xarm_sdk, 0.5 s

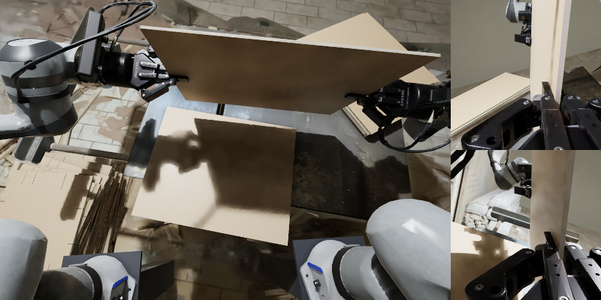R 364 -308 262, 18 98 1, 93 -17 33, 6. L 428 61 259, -17 -99 0, -94 16 -30, 6. Camera 76 2 676, 38 -5 -92, -6 -100 3
right.set_servo_cartesian([364.4, -307.7, 261.7, 88.6, -70.9, 171.1])
right.set_gripper_position(62)
left.set_servo_cartesian([427.8, 61.3, 258.6, -89.9, -72.4, 170.0])
left.set_gripper_position(61)

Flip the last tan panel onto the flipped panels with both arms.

right.set_servo_cartesian([365.0, -308.2, 261.7, -89.2, -68.1, -11.2])
right.set_gripper_position(2)
left.set_servo_cartesian([430.2, 62.3, 261.8, -269.3, -67.9, -10.7])
left.set_gripper_position(0)
